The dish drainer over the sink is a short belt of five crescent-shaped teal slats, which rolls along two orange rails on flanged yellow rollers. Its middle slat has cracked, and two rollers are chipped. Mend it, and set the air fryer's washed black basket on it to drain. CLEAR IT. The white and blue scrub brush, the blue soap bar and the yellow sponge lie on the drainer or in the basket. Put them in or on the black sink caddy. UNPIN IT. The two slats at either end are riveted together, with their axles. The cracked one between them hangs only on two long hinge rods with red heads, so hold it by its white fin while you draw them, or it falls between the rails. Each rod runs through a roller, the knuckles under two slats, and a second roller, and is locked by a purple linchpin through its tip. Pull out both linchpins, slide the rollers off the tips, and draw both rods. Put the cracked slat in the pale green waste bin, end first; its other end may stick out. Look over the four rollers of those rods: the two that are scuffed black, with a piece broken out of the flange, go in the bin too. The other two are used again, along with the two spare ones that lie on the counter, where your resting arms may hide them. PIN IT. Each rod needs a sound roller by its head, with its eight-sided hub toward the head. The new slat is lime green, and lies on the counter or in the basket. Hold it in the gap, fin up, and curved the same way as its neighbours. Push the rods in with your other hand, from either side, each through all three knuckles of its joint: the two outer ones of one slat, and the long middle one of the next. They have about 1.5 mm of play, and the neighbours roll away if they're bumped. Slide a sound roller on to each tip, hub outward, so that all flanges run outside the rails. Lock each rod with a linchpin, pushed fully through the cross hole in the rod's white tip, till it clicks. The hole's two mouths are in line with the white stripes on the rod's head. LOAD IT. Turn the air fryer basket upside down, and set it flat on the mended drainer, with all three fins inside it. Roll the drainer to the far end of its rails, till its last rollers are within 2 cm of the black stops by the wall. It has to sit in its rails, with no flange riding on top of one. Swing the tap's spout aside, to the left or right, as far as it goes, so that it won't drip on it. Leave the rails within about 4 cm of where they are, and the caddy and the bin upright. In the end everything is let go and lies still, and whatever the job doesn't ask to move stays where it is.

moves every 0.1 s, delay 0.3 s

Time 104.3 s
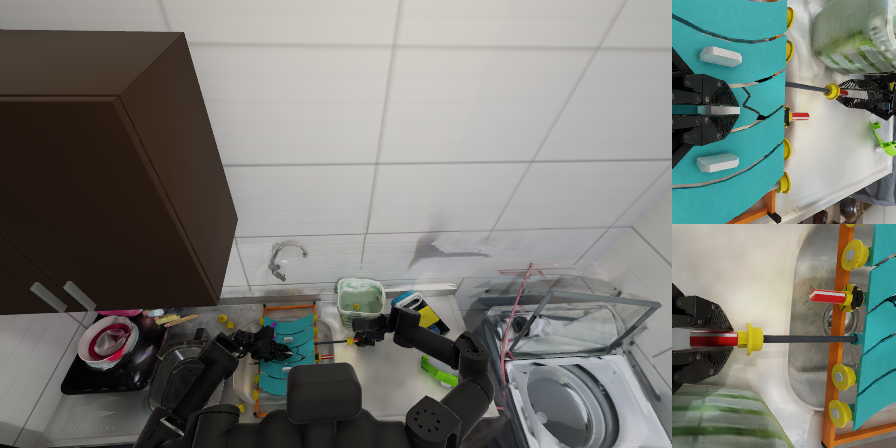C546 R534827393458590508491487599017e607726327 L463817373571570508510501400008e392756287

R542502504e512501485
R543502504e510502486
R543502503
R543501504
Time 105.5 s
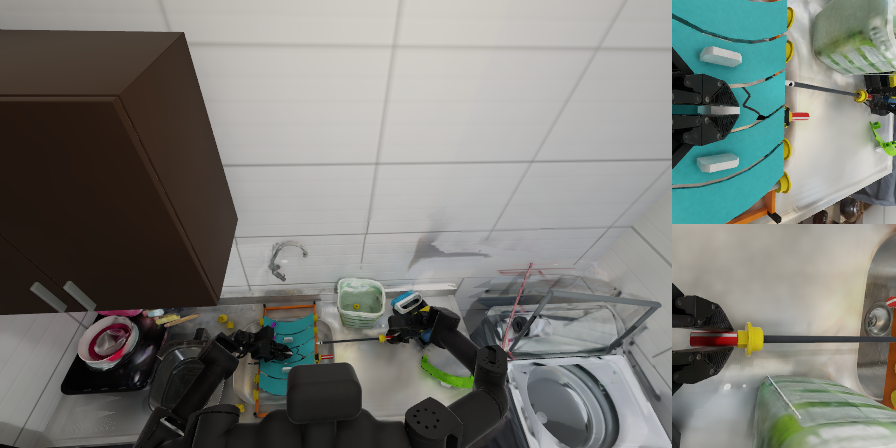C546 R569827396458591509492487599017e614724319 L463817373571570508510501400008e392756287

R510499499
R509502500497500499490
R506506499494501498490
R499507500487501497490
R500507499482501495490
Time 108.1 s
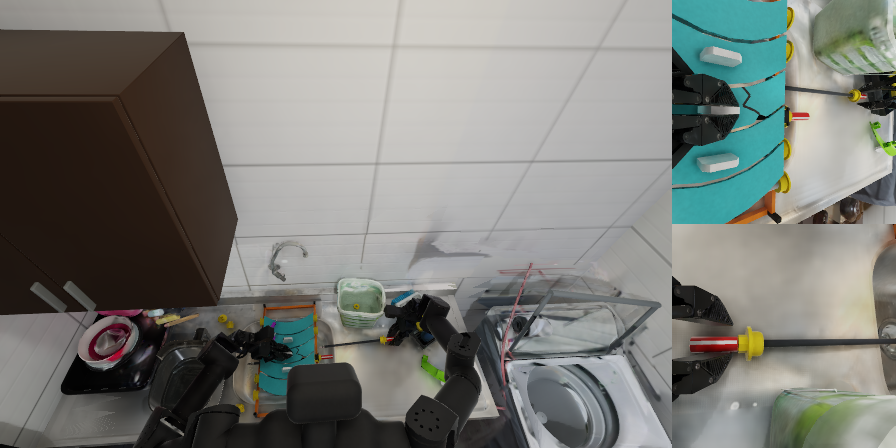C546 R571832395465592482492516598031e600728332 L463817373571570508510501400008e392756287

R488471500507500501500
R473483491508499502500
R461489488509499502500
R448494481509498502500
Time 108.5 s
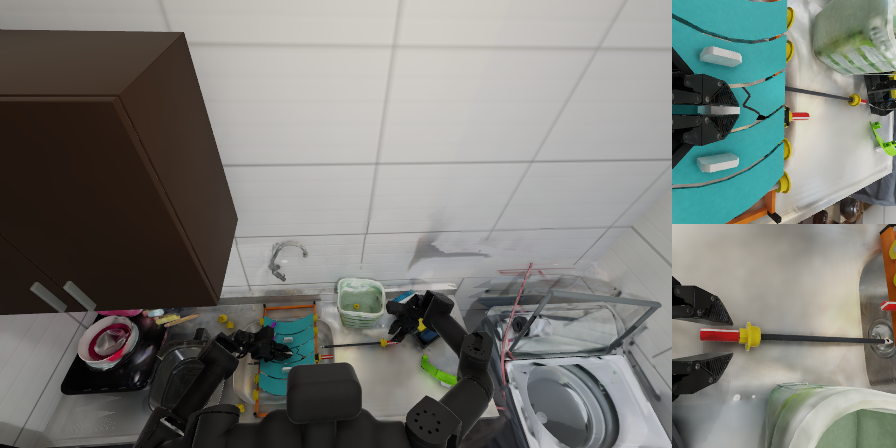C546 R570821395465593487493512599031e607723328 L463817373571570508510501400008e392756287

R439497477510498503500e508508485
R435498474511498503500e504513488
R434500473510499504500
R434501473510498503500
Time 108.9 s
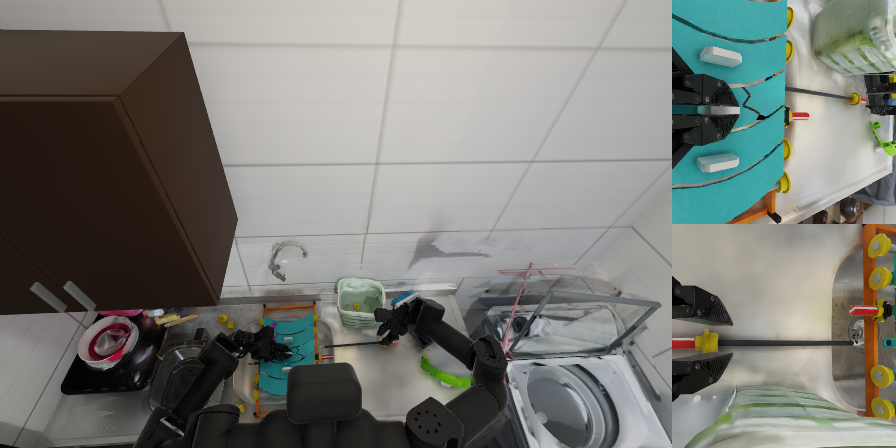C546 R551818390463593501492496600031e613722322 L463817373571570508510501400008e392756287

R434501474510498503500
R434502473510497503500
R436504474509497503500e478533503
R447504477507498503500e478532501
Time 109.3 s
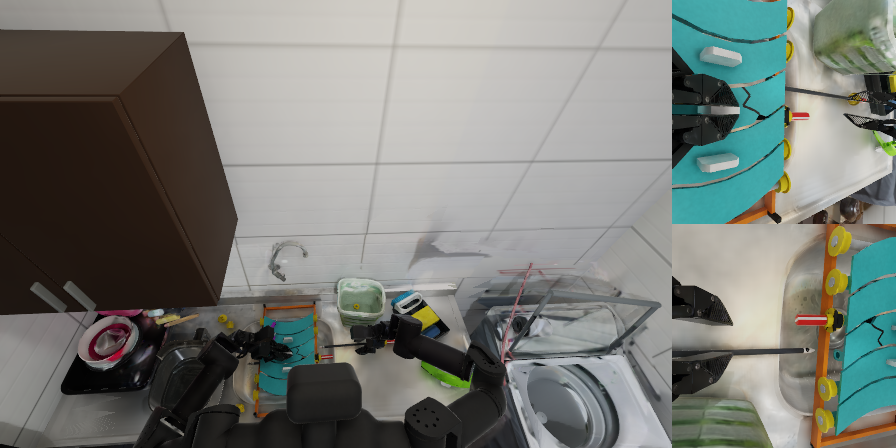C546 R529818383460590514493482598031e612727320 L463817373571570508510501400008e392756287

R457503480505499503500
R478502491503499501500
R490500496
hold
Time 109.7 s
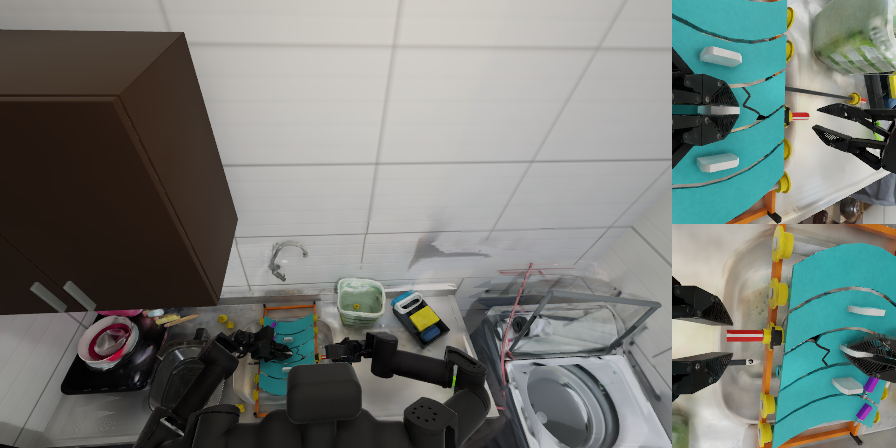C546 R505820374457586525491468594031e604737322 L463817373571570508510501400008e392756287

hold
R497506504503501500500
R494513507505501500500
R491520504
R490522504
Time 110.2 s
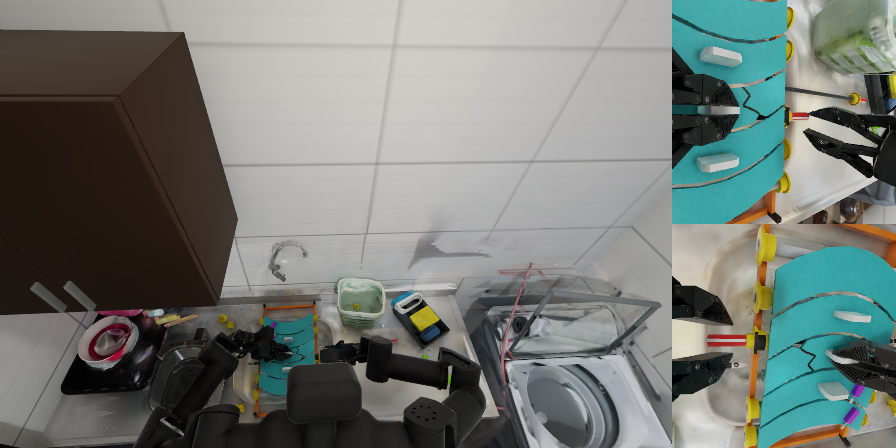C546 R502820374456585528491465593031e601740322 L463817373571570508510501400008e392756287

R493513503500500500468
R498505500500500500468
R499501501500500500477
R499500501500500500485
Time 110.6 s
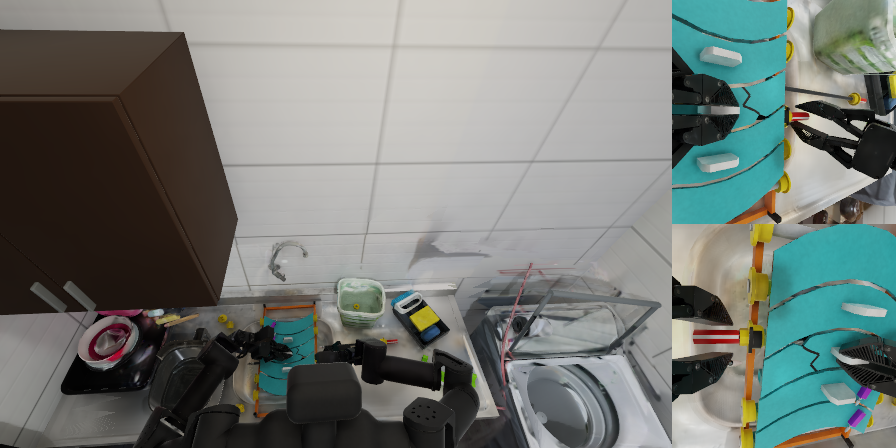C546 R499827376456585529491463593023e598743323 L463817373571570508510501400008e392756287

R500500501500500500485
R500500501500500500485
R501499501
R502497501
R503497501
R505498501
R507498501
R509498502
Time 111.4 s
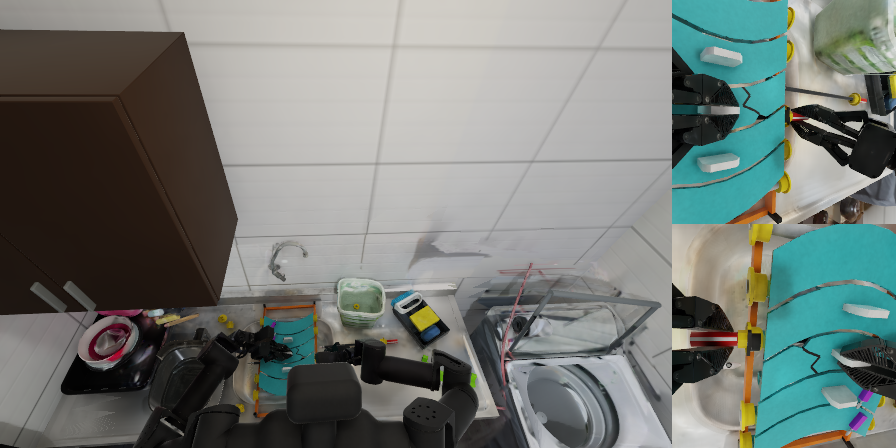C546 R499827376456585529491464593016e598743323 L463818373571570508510501401008e392756287

R510498502
R509498502
R505498501
R501498501
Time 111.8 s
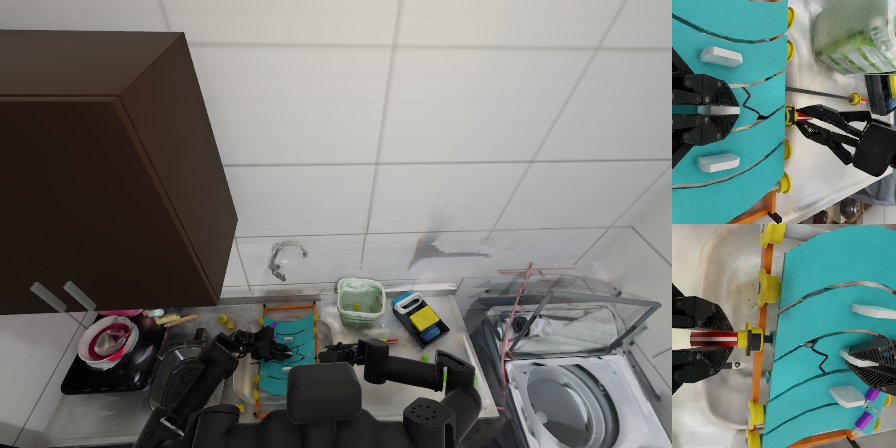C546 R503827376456585529491464593016e600742322 L463818373571570508510501401008e392756287

R500498500
R500498500
R500498500
R499498500
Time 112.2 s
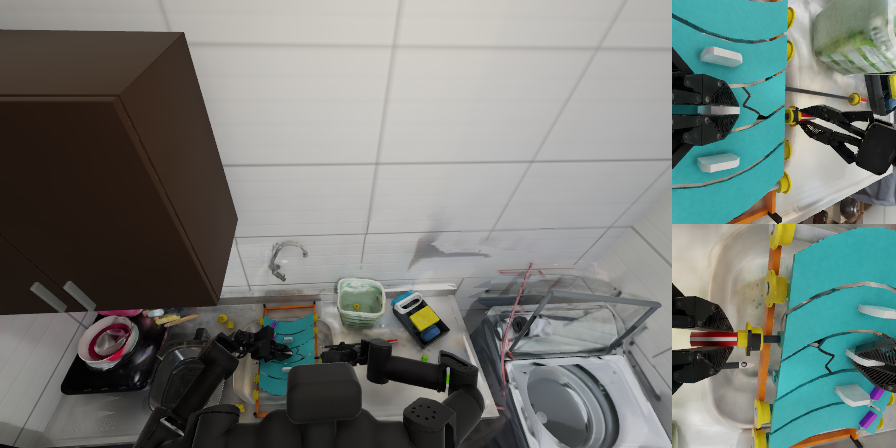C546 R504827376456585529491464593016e602741321 L463818373571570508510501400008e392756287

R499498500
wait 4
R503500501
R507501501
R510502502
R511502502
R512502502
R514502503
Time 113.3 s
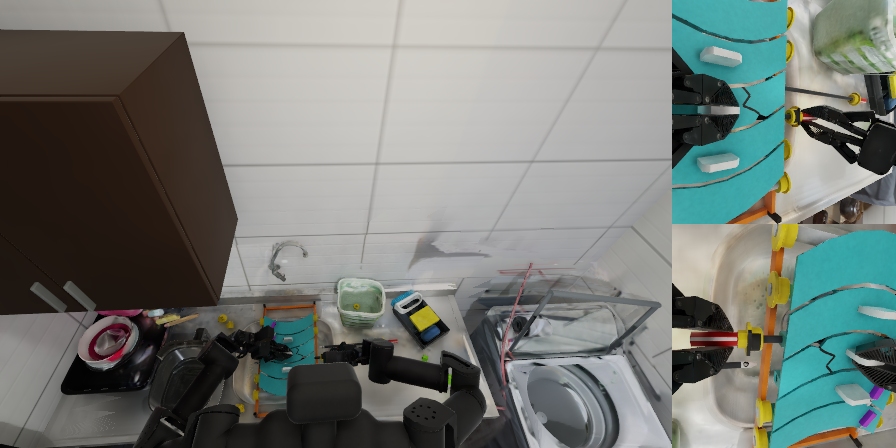C546 R505826376456585529491463593016e603740320 L463817373571570508510501400008e392756287

R515502503
R516503503
R516503504
R517503504
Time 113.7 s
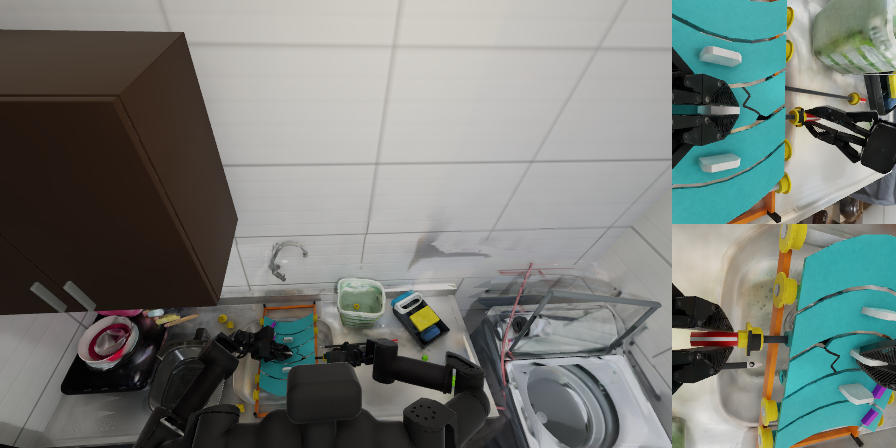C546 R508826376455584529491464593016e605738319 L463817373571570507510501400008e392756287

R518504504
R518504505
R518504505
R518504504
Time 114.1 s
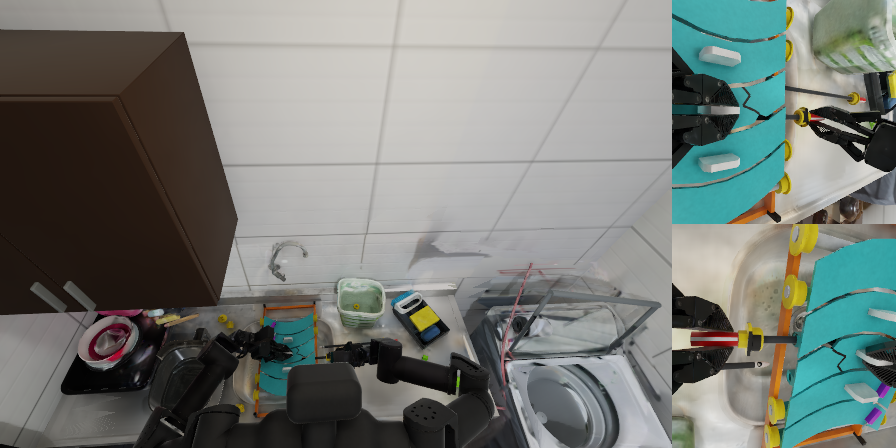C546 R511826376454584529491463593016e607737318 L463817373571570507510501400008e392756287

R519504505
R519504505
R519504504
R518504504
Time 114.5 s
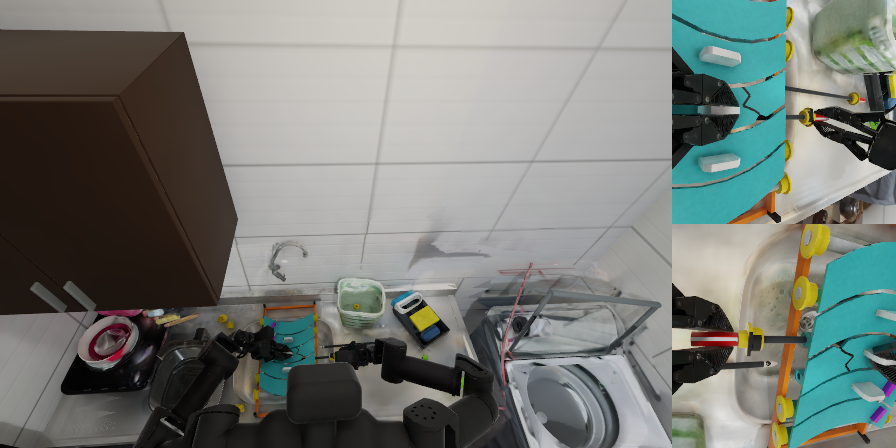C546 R515826377454584529490463593016e610735316 L463817373571570507510501400008e392756287

R516504503
R516504503
R515503503
R515503502
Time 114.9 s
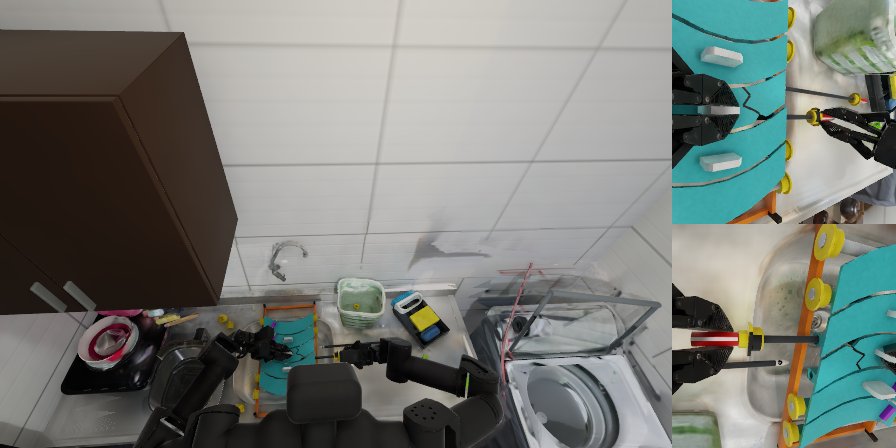C546 R520826377455584529491463593016e612734314 L463818373571570508510501401008e392756287

R514503502e504500492
R514503502e504500492
R514504502
R515504502
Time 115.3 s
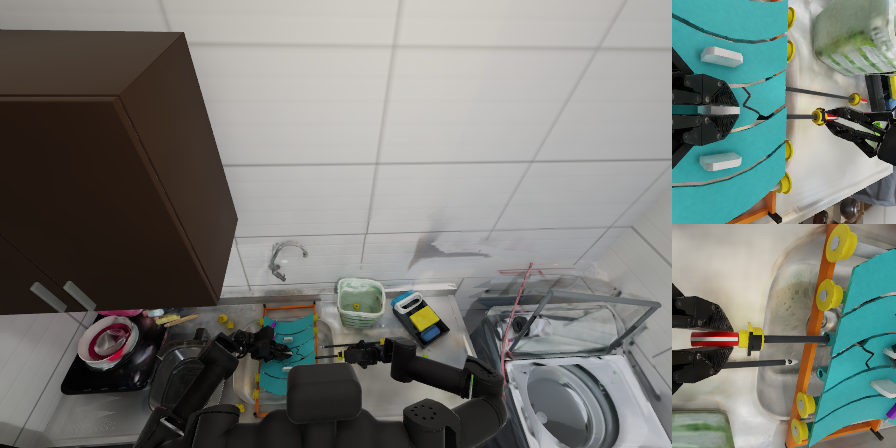C546 R524826378455584529491463592016e614732313 L463818373571570508510501401008e392756287

R515504502
R515503502
R515503502
R516503502
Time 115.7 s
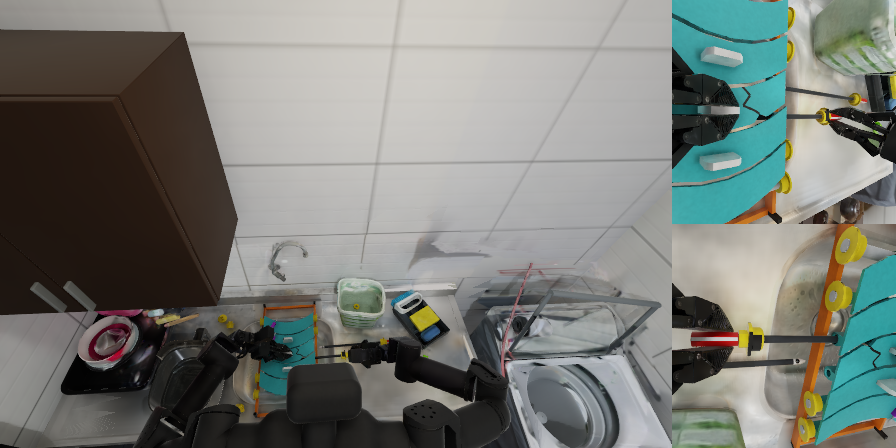C546 R528826378455584529491463592016e615731311 L463818373571570508510501401008e392756287

R517503502
R518503502
R519503502
R520503502
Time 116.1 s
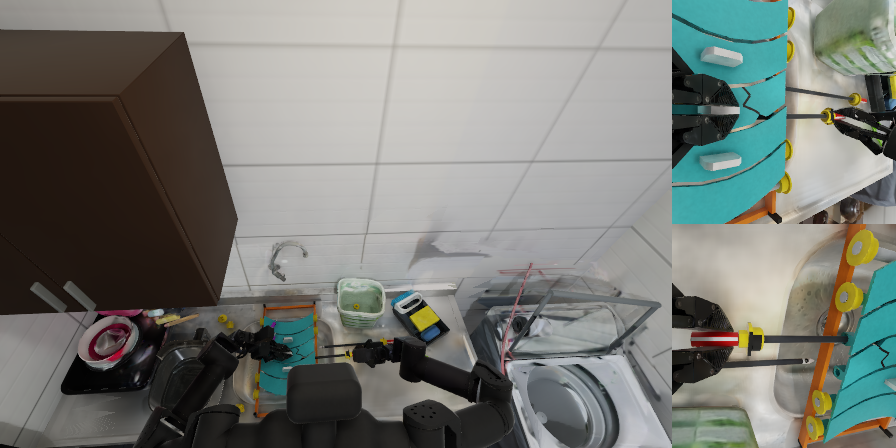C546 R532826379455584529491463592016e617730309 L463818373571570508510501401008e392756287

R529503502
R538503503
R545503505
R545503505
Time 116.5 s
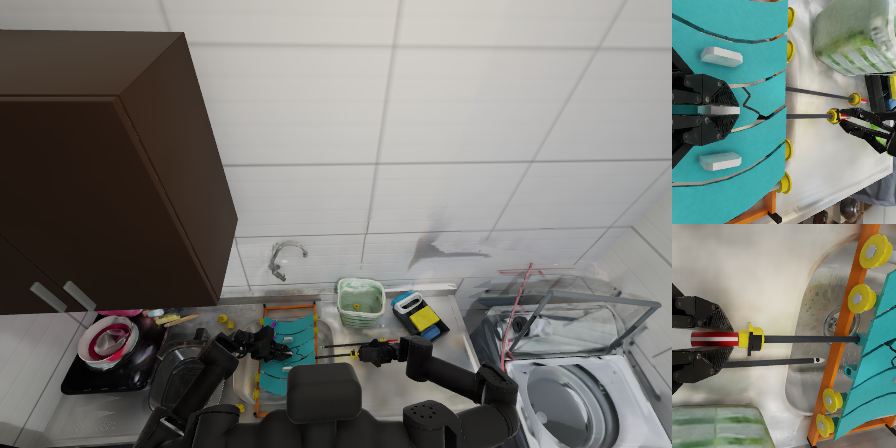C546 R538826379455584529490463592016e619727307 L463818373571570508510501401008e392756287

R546504504
R546504504
R544503504
R541503503e504498491
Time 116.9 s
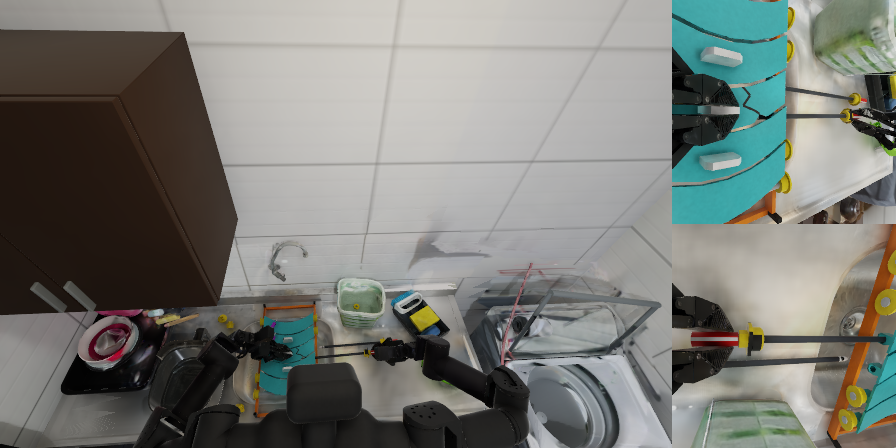C546 R555826381455584529490463592016e622722303 L463818373571570508510501401008e392756287

R526503502e502501493
R512504499
R502503497
R502503498
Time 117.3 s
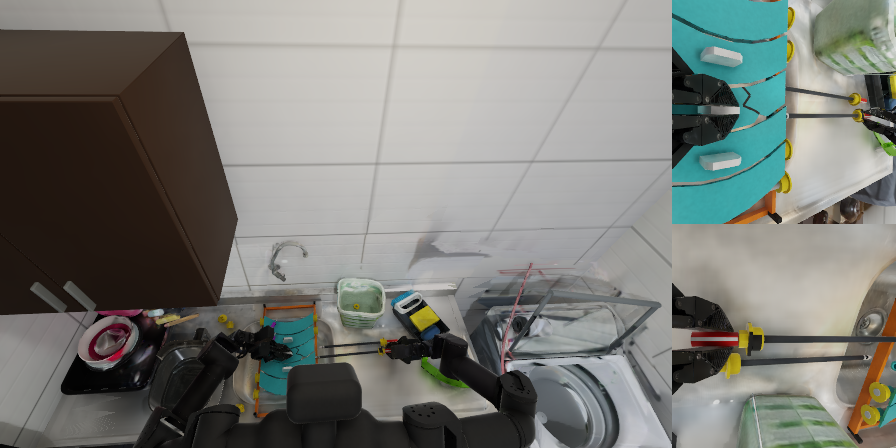C546 R569826383456585530491463592016e624720300 L463818373571570508510501401008e392756287

R502503498
R502503498
R502502499
hold
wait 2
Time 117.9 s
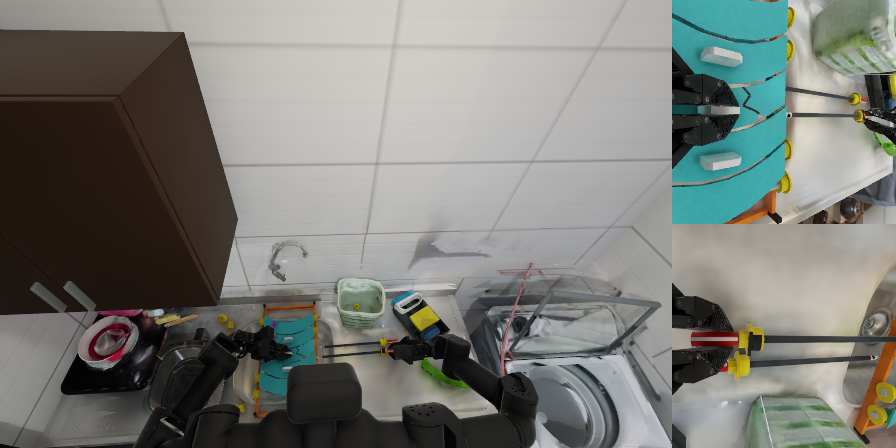C546 R569826383456585530491463593016e624720300 L463818373571570508510501401008e392756287

hold
L500491500
L500482500
L498470501
L498464501
L498459502
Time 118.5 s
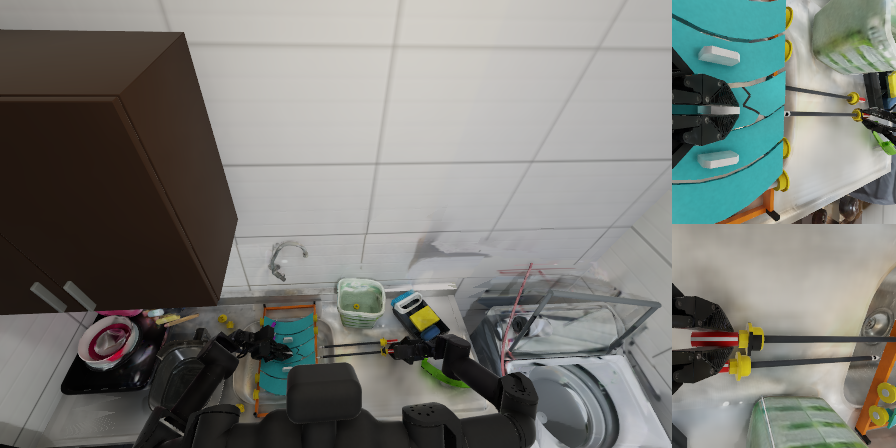C546 R570826383456585529491463593016e624720300 L463814373571570507510500400008e391755287

L499457502
L505469501
L512483499
L527494493501501500493
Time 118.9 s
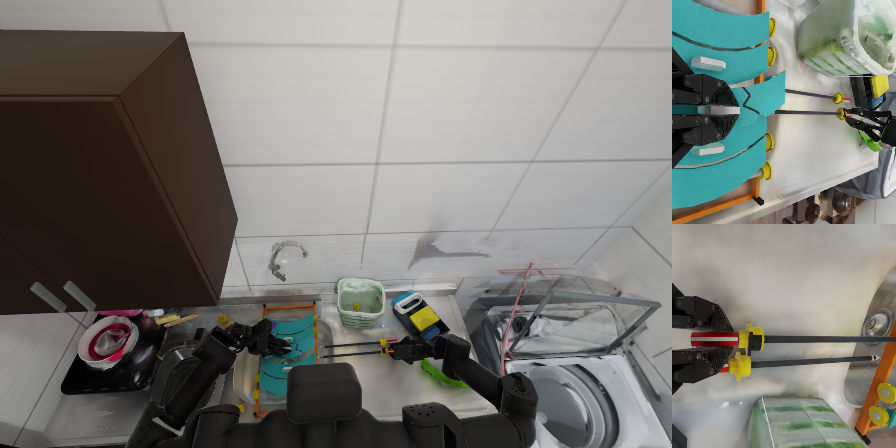C546 R570826382456585529491463593016e624720300 L463799373571570507510499400008e388753288

L541497489501502500493
L556498483500504500493e523520510
L563497482500504500493e529522514
L570496480500504498493
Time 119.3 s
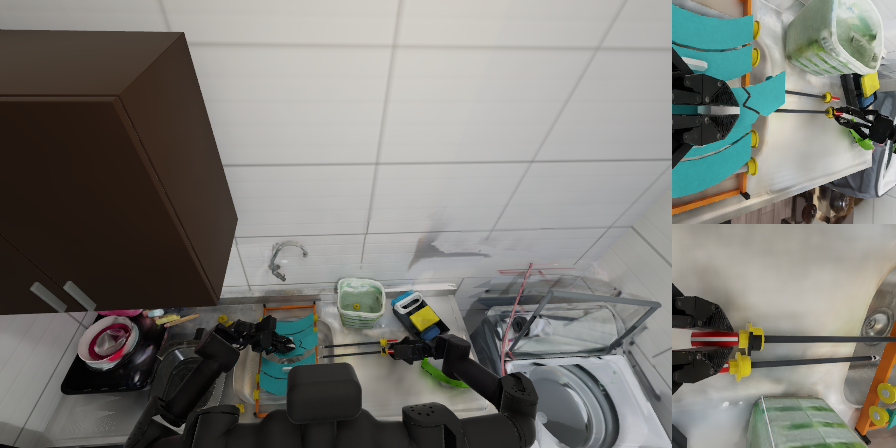C546 R570826382456585529491463593016e624720300 L470795371570571507510501400008e389753290

L569496482501504498493
L567500481501505499493
L567502481501505499493
L566507481500505499493
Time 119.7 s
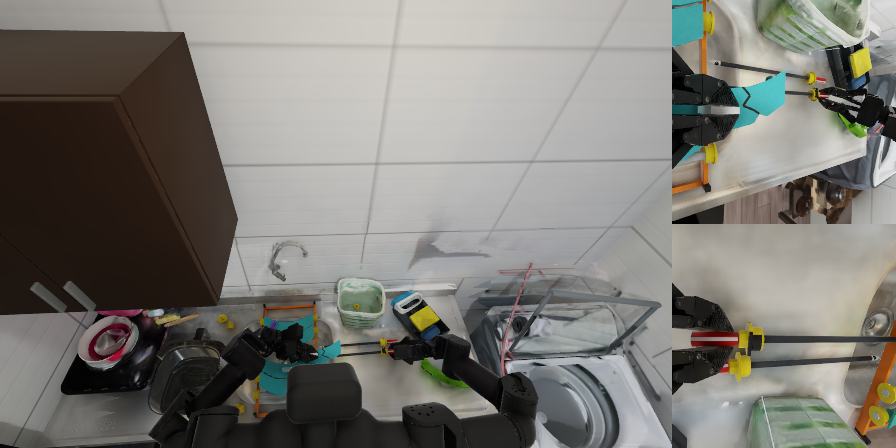C546 R570826382456585529491463593016e624720300 L497796362570571503505500400008e402761296

L564511482500506499493
L562517482500507499493
L561520482500507500493
L559526482500507500493
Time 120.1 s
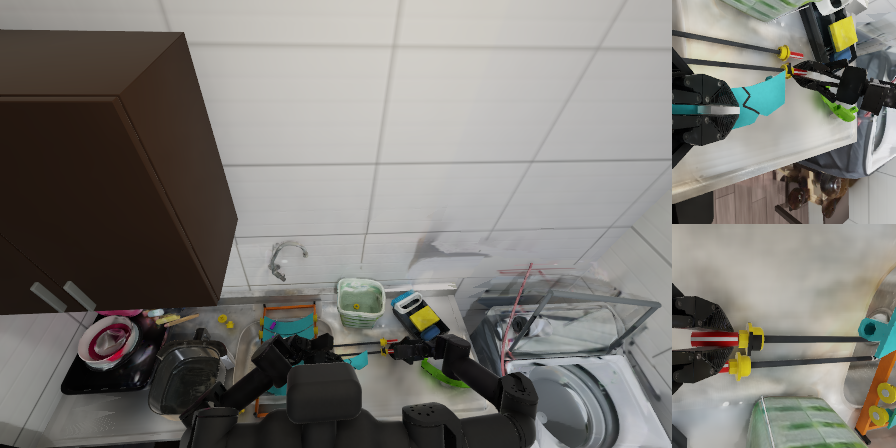C546 R570826382456585529491463593016e624720300 L522799354571570498498500400008e416766302

L558530483500508499493
L554533484500508500493
L552533485500508500493
L540523489500506500493
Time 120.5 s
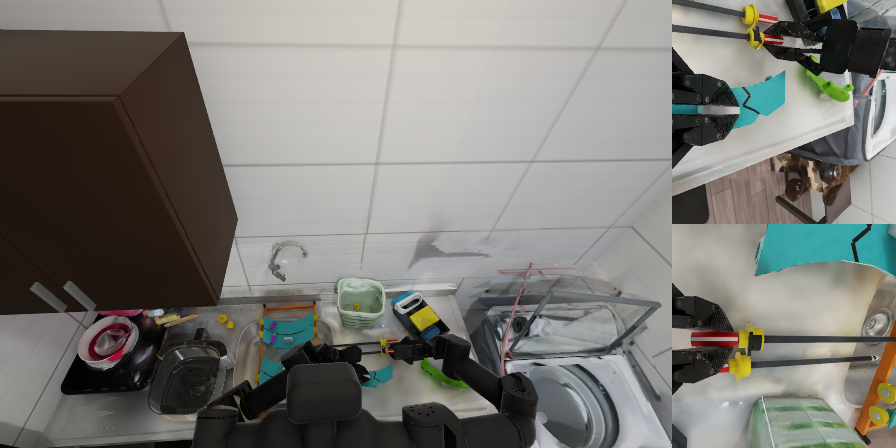C546 R570826382456585529491463593016e624720300 L545810347571570491487500401008e432769306

L526515492500503501493
L516509497
L510509498501502500493e504496510
L505512500e499495510
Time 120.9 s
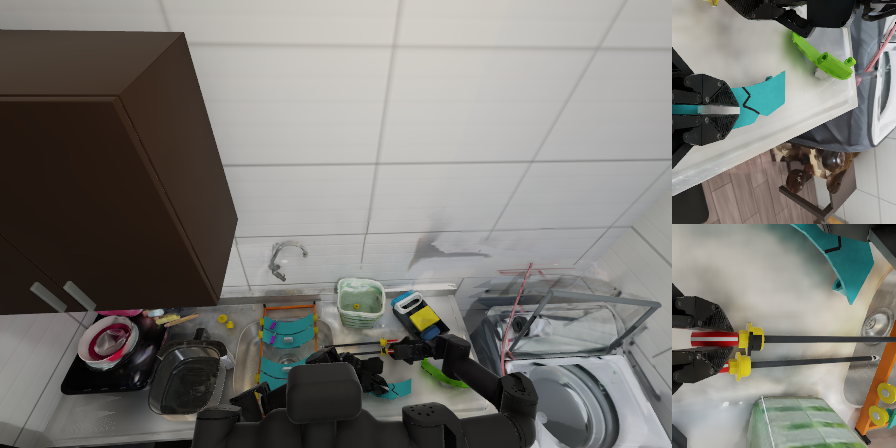C546 R570826382456585529491463593016e624720300 L560820342569570485479499402008e443769308

L500514503
L498510502500499500518
L499504500500499500518
L500501500500500500515
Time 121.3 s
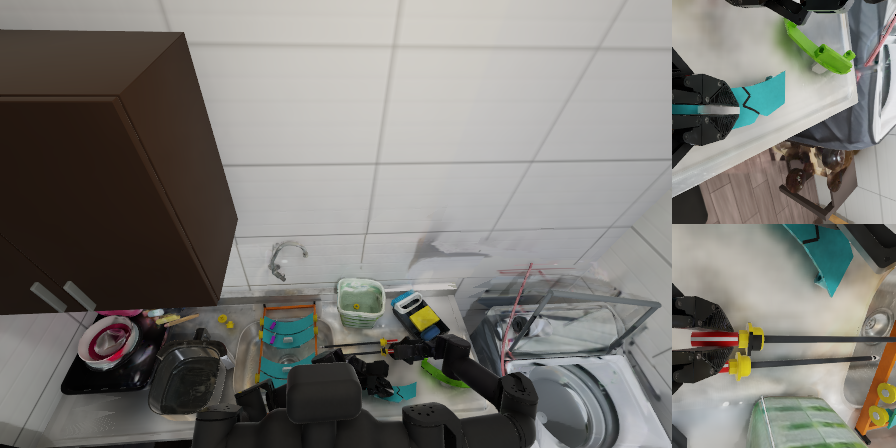C546 R570826382456585529491463593016e624720300 L563823341570570484478500403008e445768310

L500501501500500500506
hold
hold
hold
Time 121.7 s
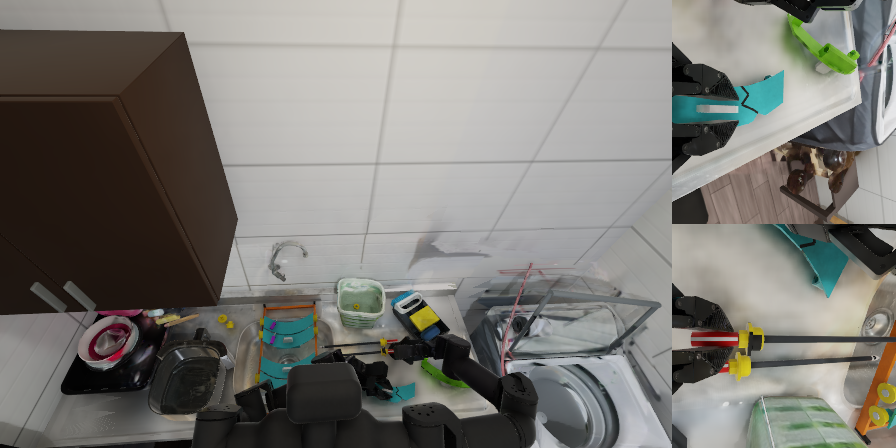C546 R570826382456585529491463593016e624720300 L563825341570570484478500402024e445768310

hold
hold
hold
hold
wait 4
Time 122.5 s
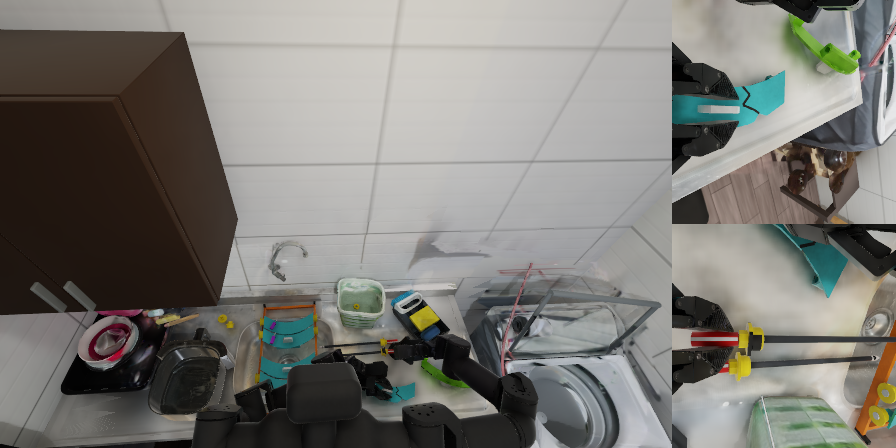C546 R570826382456585529491463593016e624720300 L563825341570570484478500402025e445768310

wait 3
R500480500497500500490 L494483502
R500459499494500500490 L489467503
R496450505495501500490 L485453513501495500500
R492456503495500499490 L484450519501490501500
